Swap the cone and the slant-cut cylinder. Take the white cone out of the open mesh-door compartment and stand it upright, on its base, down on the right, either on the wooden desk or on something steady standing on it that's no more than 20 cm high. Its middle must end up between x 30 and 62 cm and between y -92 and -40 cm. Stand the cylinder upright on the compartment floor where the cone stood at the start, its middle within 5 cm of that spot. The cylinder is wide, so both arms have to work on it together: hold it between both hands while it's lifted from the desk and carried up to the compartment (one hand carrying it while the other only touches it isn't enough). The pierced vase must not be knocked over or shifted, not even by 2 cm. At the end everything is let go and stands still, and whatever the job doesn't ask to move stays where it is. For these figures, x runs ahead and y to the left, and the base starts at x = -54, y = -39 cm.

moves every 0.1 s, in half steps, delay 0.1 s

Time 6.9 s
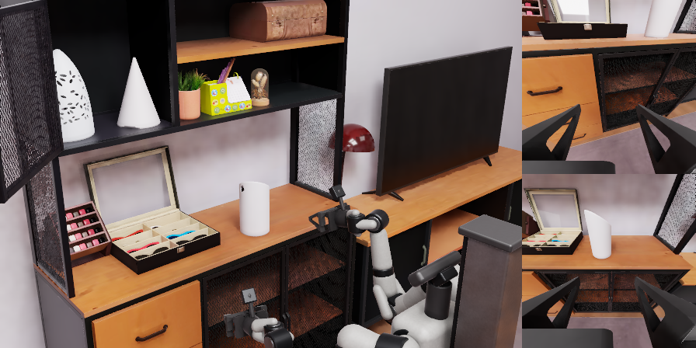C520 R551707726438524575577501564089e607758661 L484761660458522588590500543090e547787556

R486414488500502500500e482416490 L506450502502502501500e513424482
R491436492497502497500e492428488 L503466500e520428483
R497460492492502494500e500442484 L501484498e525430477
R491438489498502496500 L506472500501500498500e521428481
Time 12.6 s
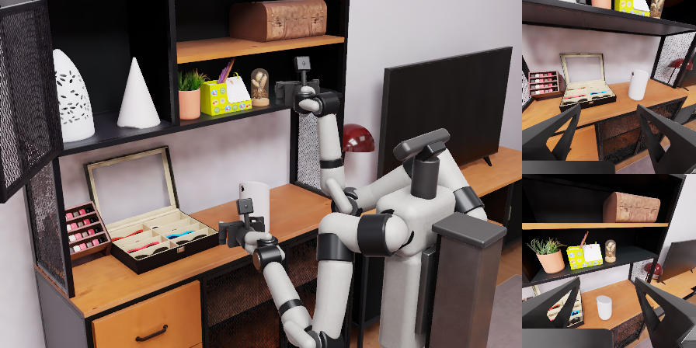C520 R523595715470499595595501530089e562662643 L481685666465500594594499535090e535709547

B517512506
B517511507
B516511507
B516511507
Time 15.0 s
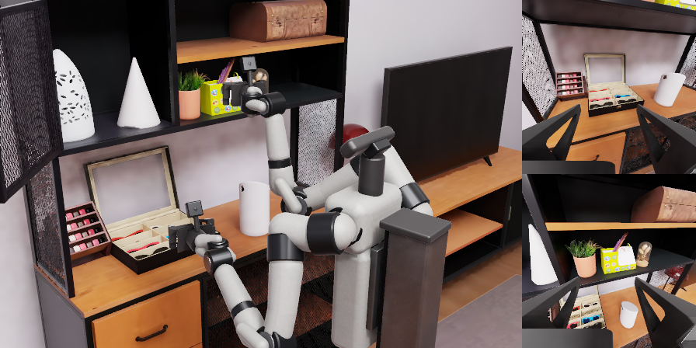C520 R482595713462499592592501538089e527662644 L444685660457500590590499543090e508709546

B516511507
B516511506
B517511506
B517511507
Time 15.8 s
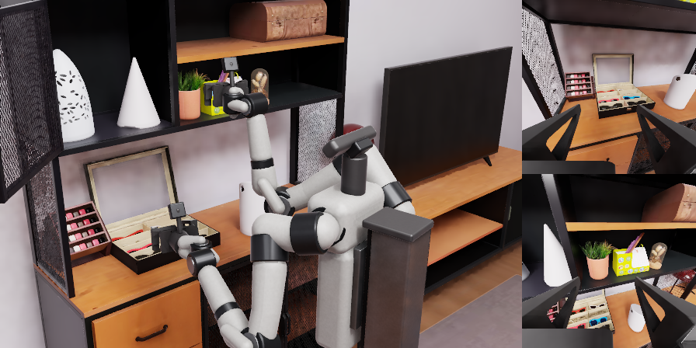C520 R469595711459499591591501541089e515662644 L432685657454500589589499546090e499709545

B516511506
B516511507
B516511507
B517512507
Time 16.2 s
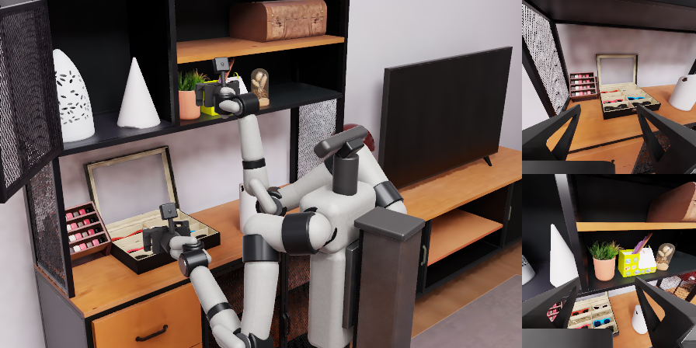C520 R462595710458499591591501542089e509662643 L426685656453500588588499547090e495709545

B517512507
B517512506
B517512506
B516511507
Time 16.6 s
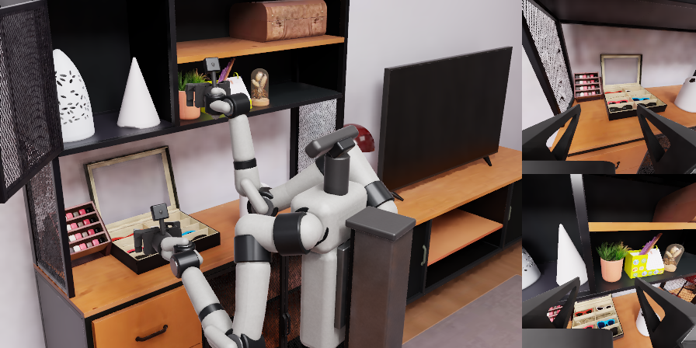C520 R455595709457499590590501543089e503662643 L420685655452500588588499548090e491709544

B516511507
B516511507
B516511507
B516511507
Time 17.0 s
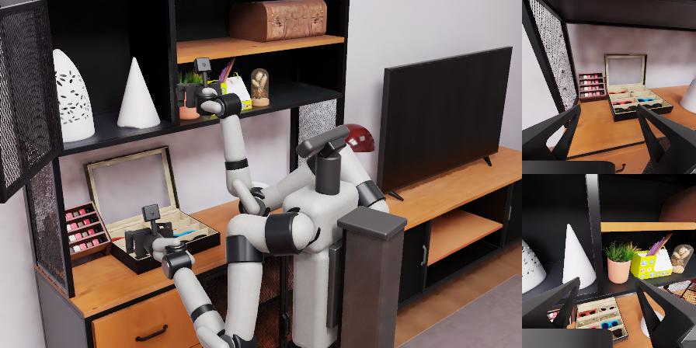C520 R448595708455499590590501545089e498662643 L414685653451500587587499549090e486709544

B516511506
B517511506
B517512507
B517512507
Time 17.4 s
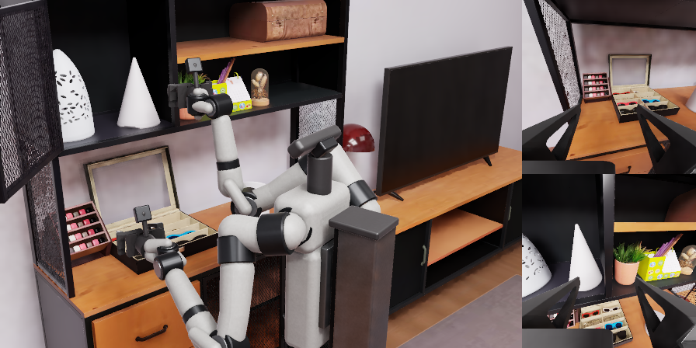C520 R442595707454499589589501546089e492662642 L408685651450500586586499550090e482709543

B517512507
B516512507
B516511506
B516511506
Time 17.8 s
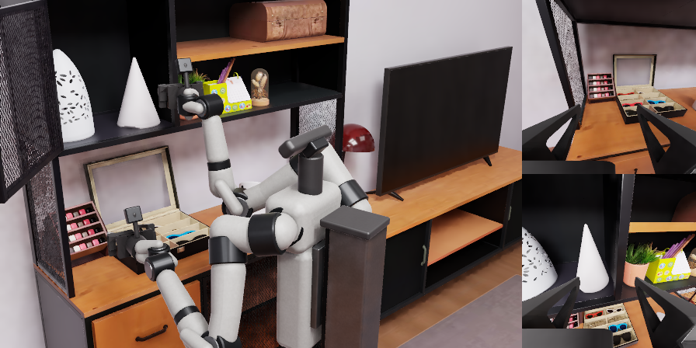C520 R435595705453499588588501547089e486662642 L402685649448500586586499552090e477709542

B516511507
B516511507
B517511507
B513509504
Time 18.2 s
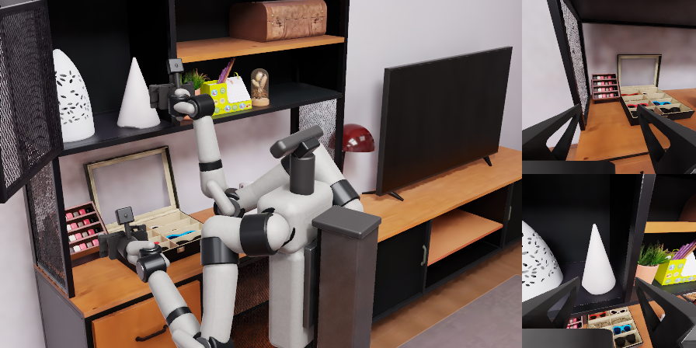C520 R428595704452499588588501548089e480662641 L396685648447500585585499553090e473709542

B509506502
B505503501
hold
hold
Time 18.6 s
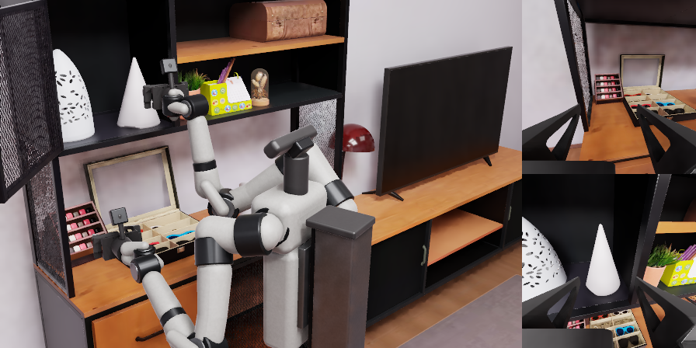C520 R425595703451499587587501549089e477662641 L393685647447500585585499553090e470709541

hold
R479498522500498500490
R461496545500498500490
R463496544499498498494
R458488535e490468485
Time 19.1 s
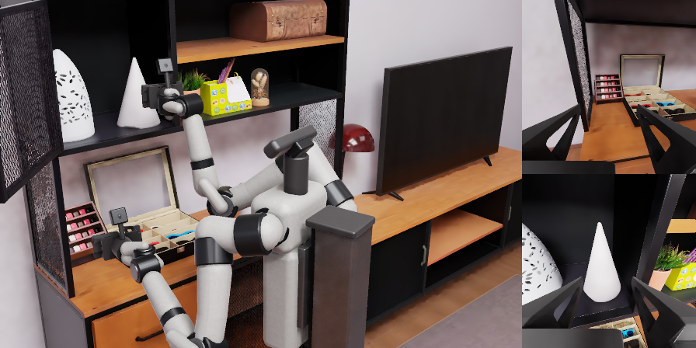C520 R421596710453501588588500547079e476660641 L393685647447500585585499553090e470709541

R451482538e487458482
R459490532
R461492535
R455488544
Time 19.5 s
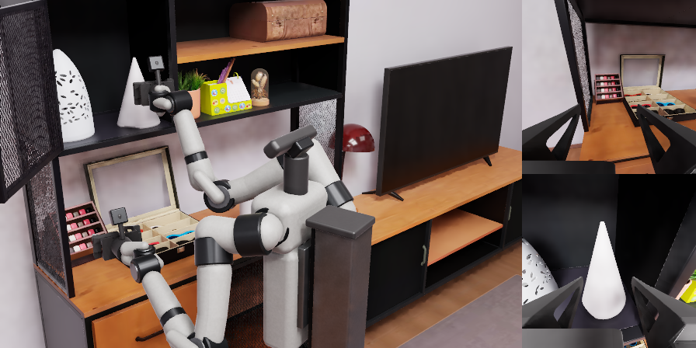C520 R413596718452501588588500548079e475654640 L393685647447500585585499553090e470709541

R464490533
R473488524
R477484529
R487490524
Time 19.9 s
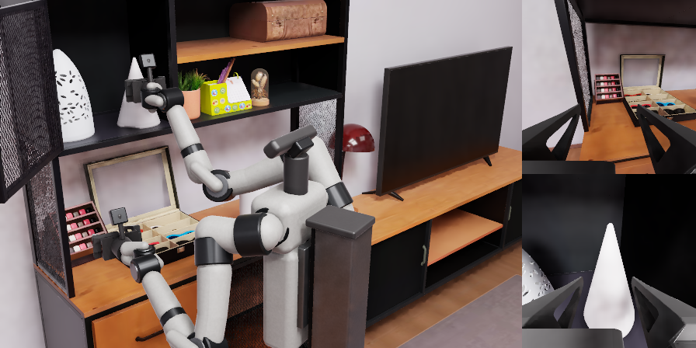C520 R405595725450501587587500550079e474647641 L393685647447500585585499553090e470709541

R493494525
R490492524
R490490524
R498492518
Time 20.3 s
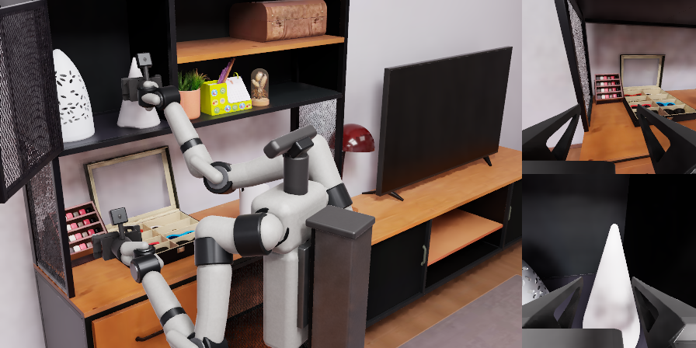C520 R402595729450501586586500550079e475642643 L393685647447500585585499553090e470709541

R499490513
R498492514
R496494518
R497496520
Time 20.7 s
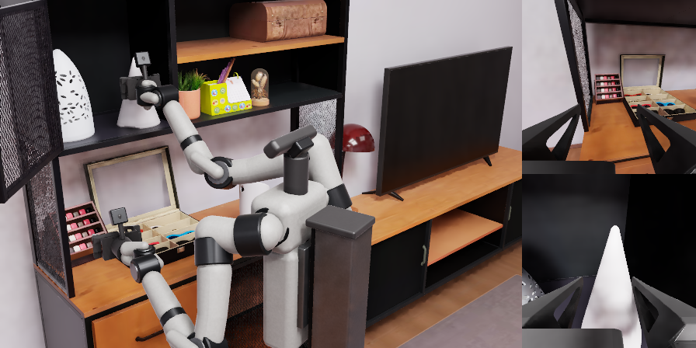C520 R401595731450500586586500550079e476639644 L393685647447500585585499553090e470709541

R497492517
R499492516
R503494510
R505494507e500492493
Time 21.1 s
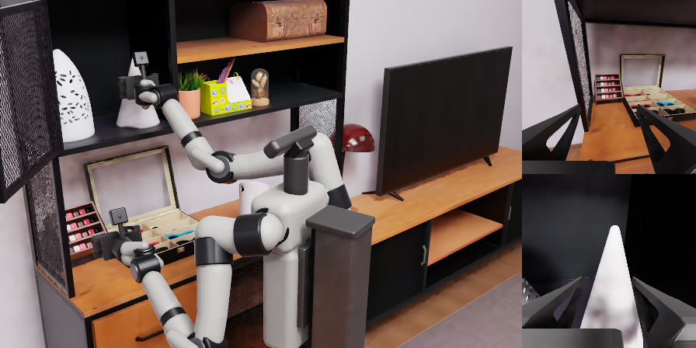C520 R399595734450500586586500550079e477636646 L393685647447500585585499553090e470709541

R503494505e499494491
R500496500
R493494493
R494494495
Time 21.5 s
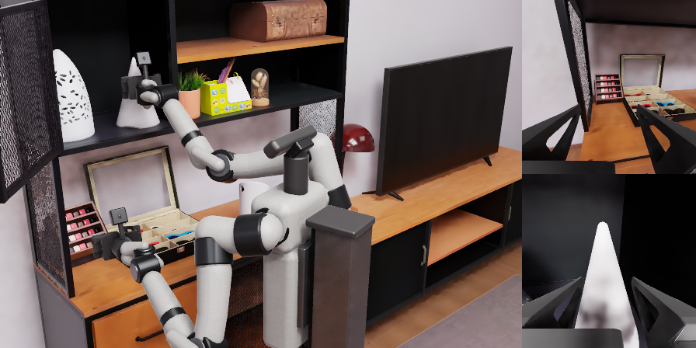C520 R401595736452501588588500548079e477635646 L393685647447500585585499553090e470709541

hold
R500494500
R500496500
R500496500
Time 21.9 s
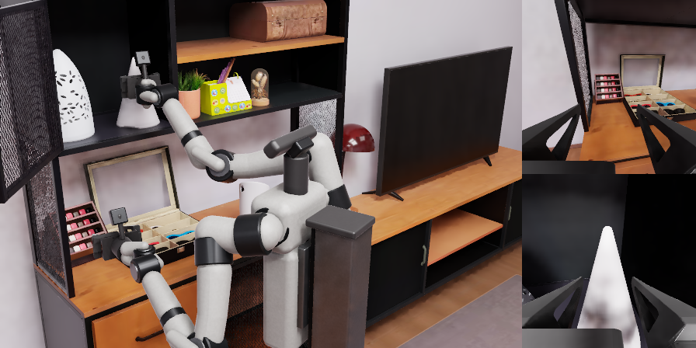C520 R400594735451500587587500549079e477635645 L393685647447500585585499553090e470709541

hold
hold
R500498500500500500460
R500500500500500500460
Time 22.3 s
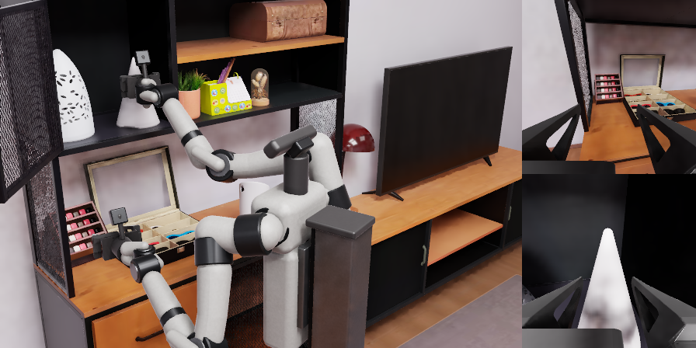C520 R400594735451500587587500549072e477635645 L393685647447500585585499553090e470709541

R500500500500500500460
R500500500500500500460
R500502500500500500460
R500500500500500500460
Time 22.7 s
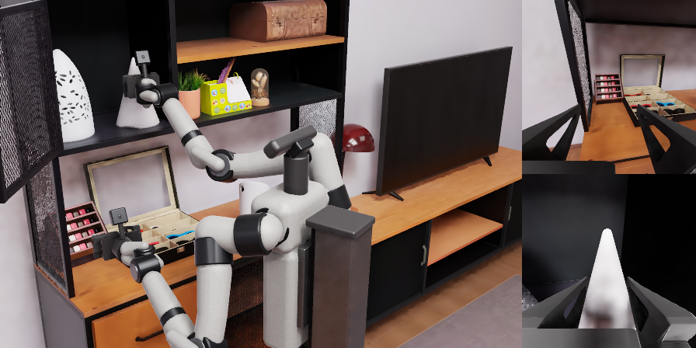C520 R400594735451500587587500549063e477635645 L393685647447500585585499553090e470709541

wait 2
R499486491
R497472482
R510468459
R526466440
R530474429
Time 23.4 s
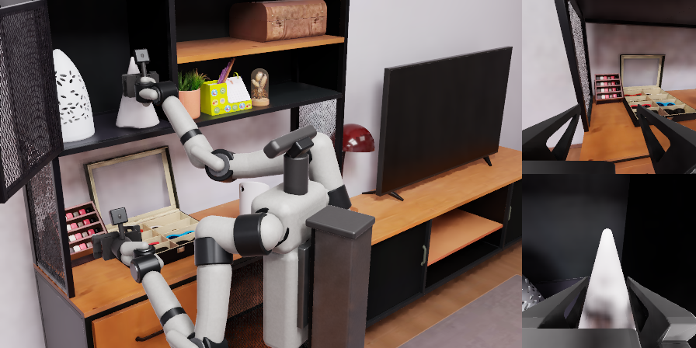C520 R402592731451501587587500549062e476635643 L393685647447500585585499553090e470709541

R526496430
R525508445
R532510452
R542504448
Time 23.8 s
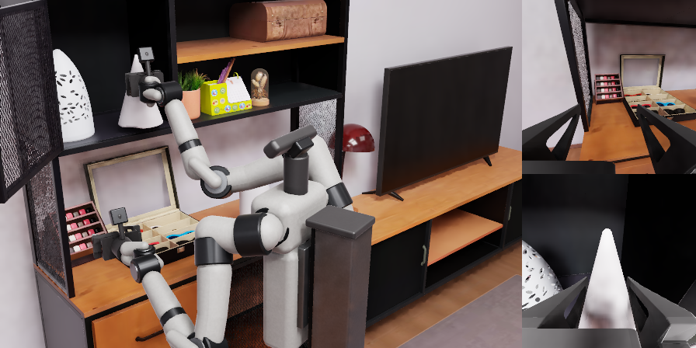C520 R407590717450500587587500550062e473644636 L393685647447500585585499553090e470709541

R545498446e502544503
R549500452e506540508
R558502461
R559502470
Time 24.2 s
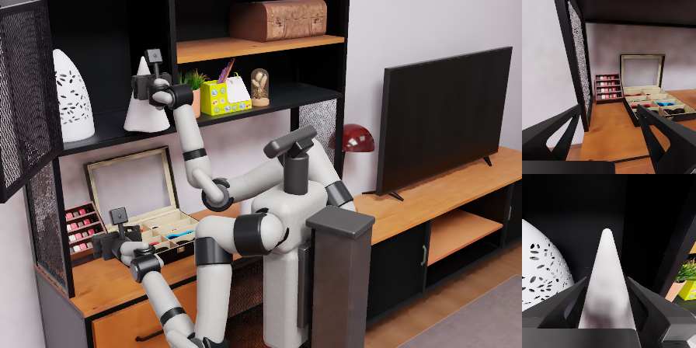C520 R415589705448500586586501552062e474652635 L393685647447500585585499553090e470709541

R539502482
R531500485
R532500482
R533498481
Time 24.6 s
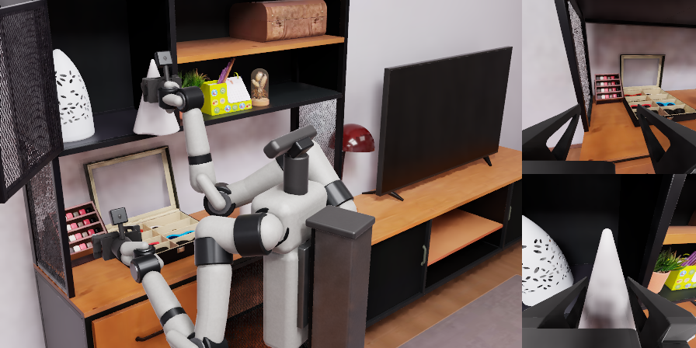C520 R422590700449501586586501551062e474656635 L393685647447500585585499553090e470709541

R528496485e500508490
R523496491e500504486
R512500489
R513498488
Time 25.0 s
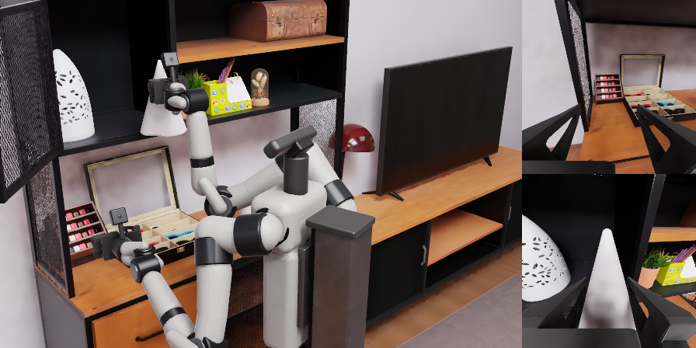C520 R427590698451501587587500549062e475658634 L393685647447500585585499553090e470709541

R516494488
R515494490
R513494491
R511496495
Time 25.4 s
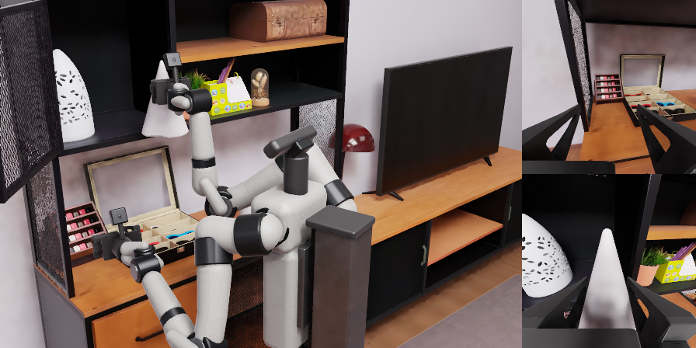C520 R429590695450501587587501550062e475658634 L393685647447500585585499553090e470709541

R506496498
R503496498
R503496500
R503496500
R503496500
R503496500
R502496499
R502496499
R502496499
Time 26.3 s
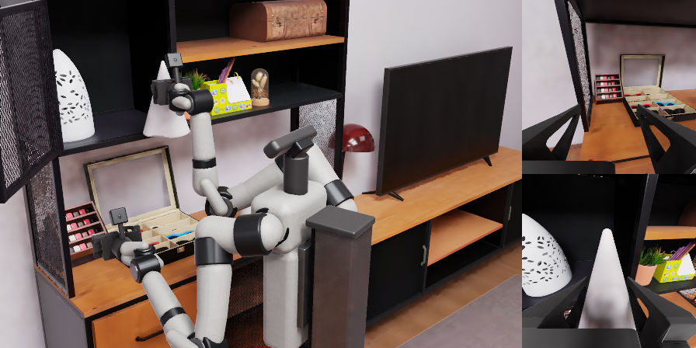C520 R430590695450501587587500550062e475659635 L393685647447500585585499553090e470709542

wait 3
B500496495
B499491490
B498486486
B498482484
B497481483
B498480483
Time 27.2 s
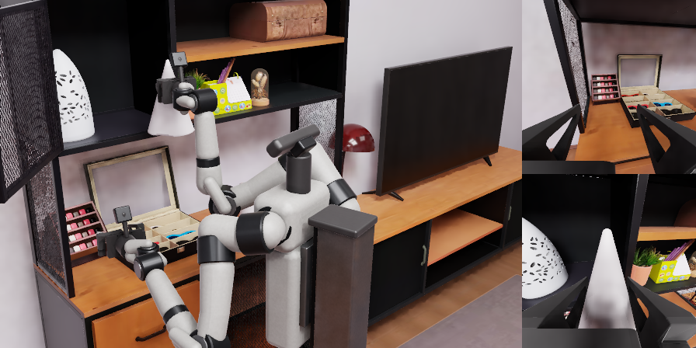C520 R434590698452500588588500548062e478659638 L396685651448500585585499552090e472709544

B498481483
B498481484
B498481484
B498481484
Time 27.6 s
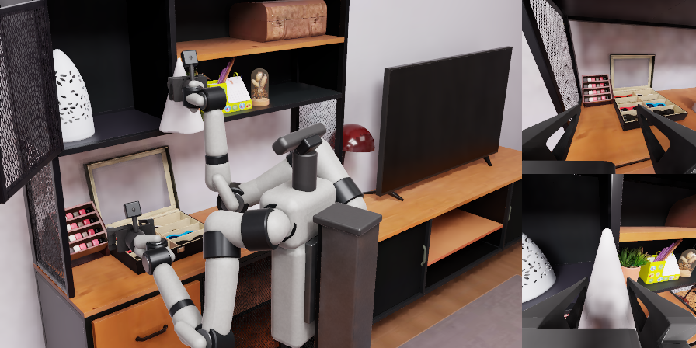C520 R441590705455500589589500545062e483659643 L402685659451500587587499549090e474709550

B498480484
B498480483
B497480483
B497480483
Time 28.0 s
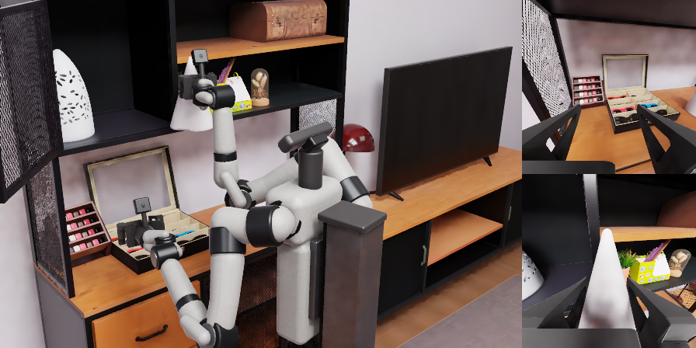C520 R449590712458500591591500542062e489659648 L408685667454500589589499546090e476709555

B497481484
B497481484
B497481484
B497481484
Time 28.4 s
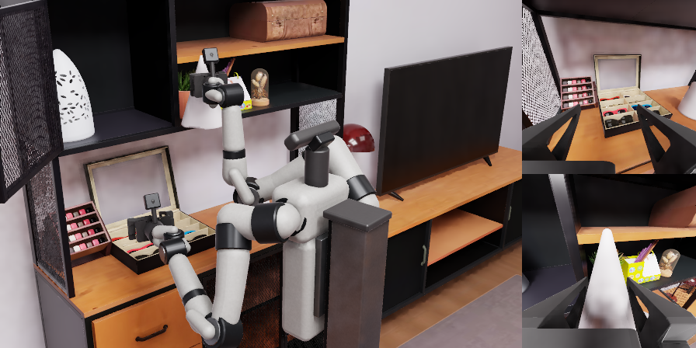C520 R457590718461500592592500539062e494659653 L415685675457500590590499543090e478709561

B497481483
B497481483
B497481483
B497481484
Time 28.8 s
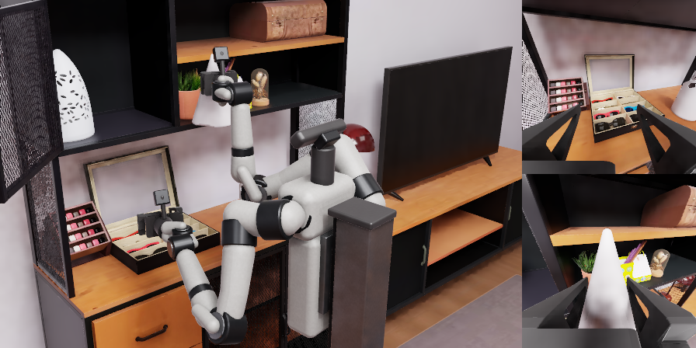C520 R465590724465500593593500535062e500659658 L421685683460500592592499540090e481709567

B496481484
B496481484
B496481484
B496481483
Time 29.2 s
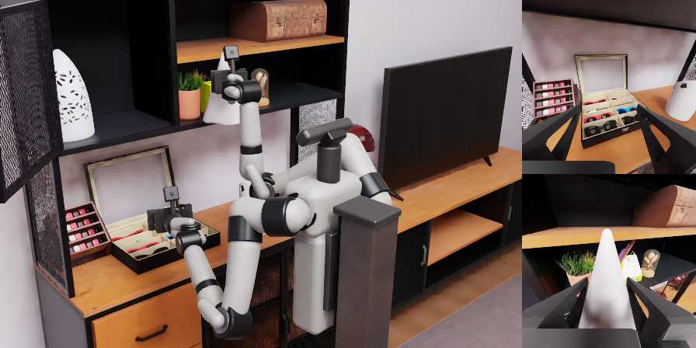C520 R473590730468500595595500532062e506659663 L428685690463500593593499537090e484709572

B496481483
B496481483
B496480484
B496480484
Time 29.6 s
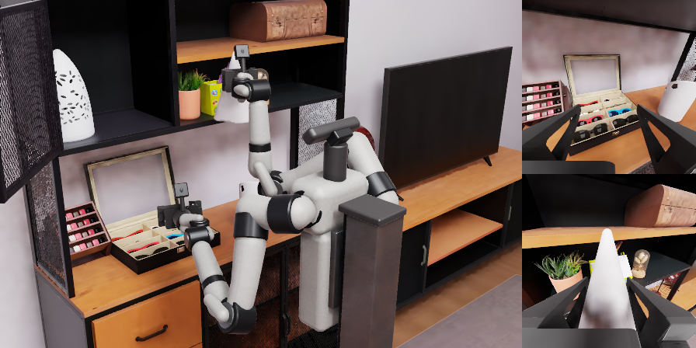C520 R481590735471500596596500529062e512659667 L435685697467500594594499533090e487709577

B496480484
B496481484
B496481483
B496481483
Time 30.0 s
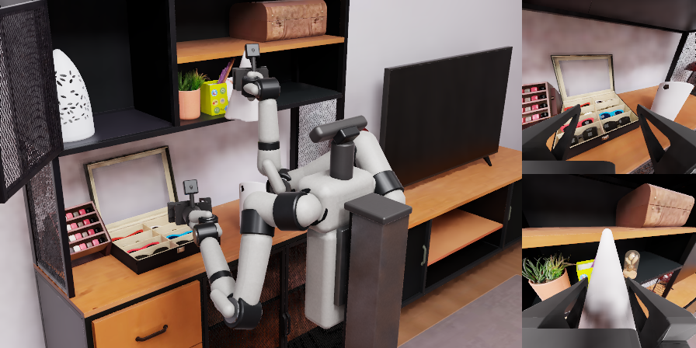C520 R490590741474500597597500526062e518659671 L442685704470500595595499530090e490709582

B496481483
B497486489
B498490494
B498495498
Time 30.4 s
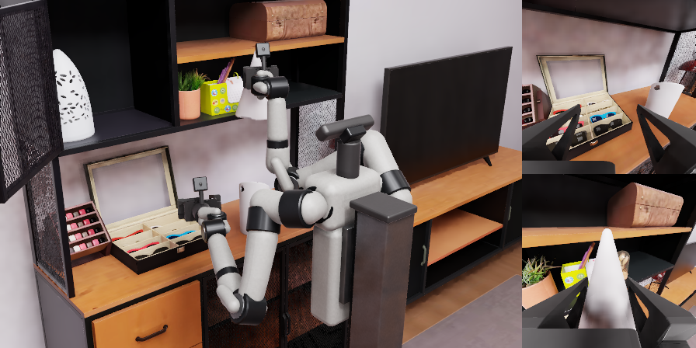C520 R498590745477500597597500523062e524659675 L449685710473500596596499527090e493709586

hold
hold
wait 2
R506524515500498500490
R514550528500496500490
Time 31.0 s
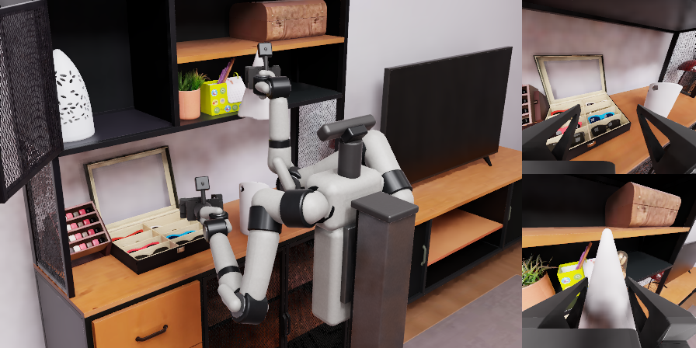C520 R500590746478500598598501522062e526660676 L450685711473500596596499527090e494709587

R515572539498494499490
R505554529
R507546523500494500490
R510548523502492501490
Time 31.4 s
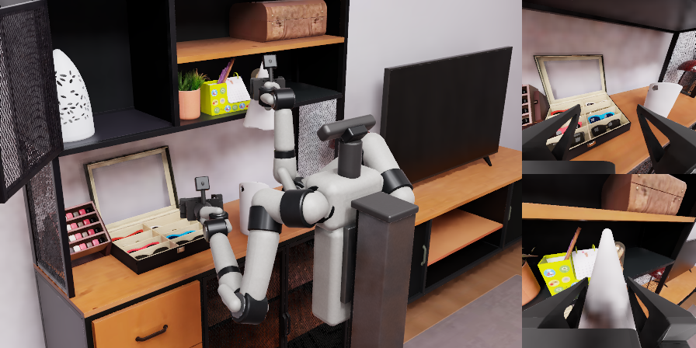C520 R503600752477501597597500523062e530669678 L451685711473500596596499527090e494709587

R517568533500494500490
R508554526e516542492
R511548521498496499490
R515550519502494501490
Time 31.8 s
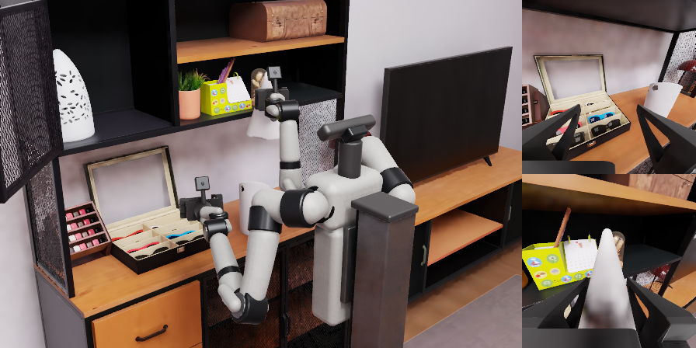C520 R506610757474501596596500526062e535678678 L451685711473500596596499527090e494709587

R519562525500492500490
R520576530498494496490
R522570527498492499490
R523562523500494500490
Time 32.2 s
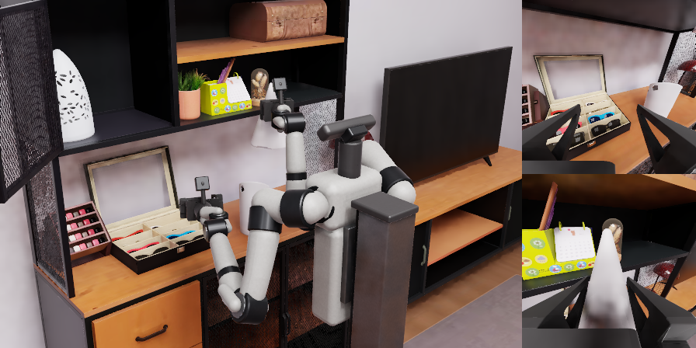C520 R510621761469500595595500531062e540687677 L451685711473500596596499527090e494709587

R526562525500494500490
R528564529498494499490
R530560530498496499490
R530554530500494500490
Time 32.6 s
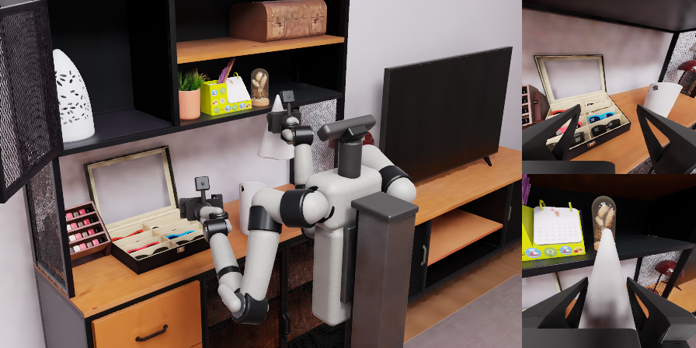C520 R516632766467500594594500533062e546695674 L451685711473500596596499527090e494709587

R532552534500492500490
R534548534
R534544534498496499490
R535540537500494500490
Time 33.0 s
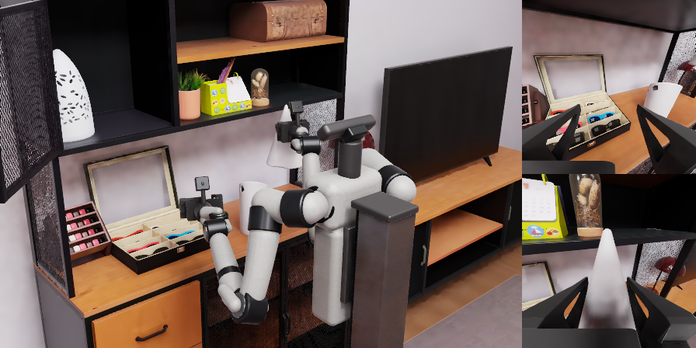C520 R524642774464500593593500536062e550700672 L451685711473500596596499527090e494709587

R535534537502494501490
R535538540
R533540543498492499490
R532536540498494499490
